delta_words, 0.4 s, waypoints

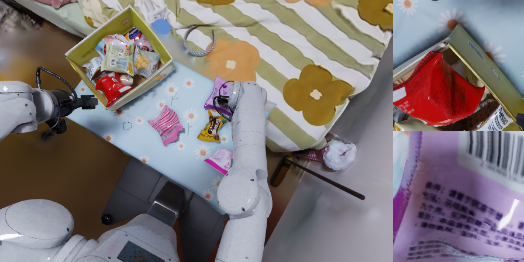R 156 1020 137, 1 100 0, 23 0 97, 69. L -350 783 131, 13 97 23, -99 13 2, 78. Camera 1039, 0 100 5, 100 0 0

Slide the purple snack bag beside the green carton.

R left 2 down 1 near 1 tipaway 0 close 1 L right 0 tipaway 0 open 1
